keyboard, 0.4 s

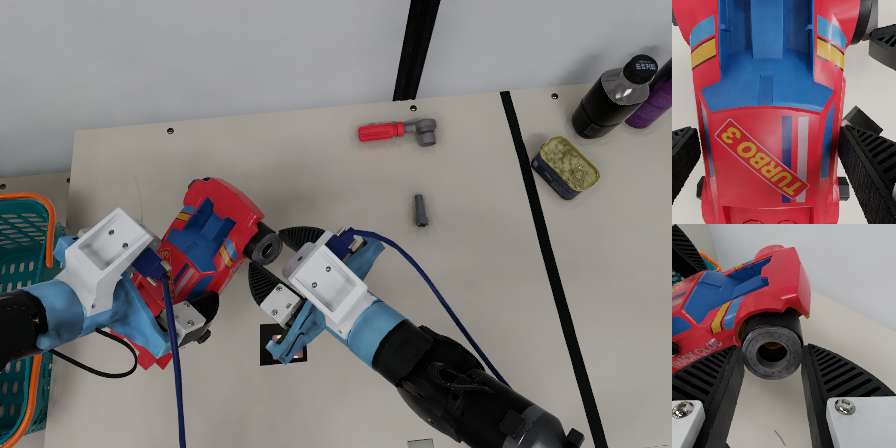R -78 535 150, -69 40 60, 65 -1 76, 39. L -197 549 132, 38 82 43, 75 0 -66, 94. Camera 723, -1 94 33, 100 1 0

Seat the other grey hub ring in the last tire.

R> d1 x13 L> x41
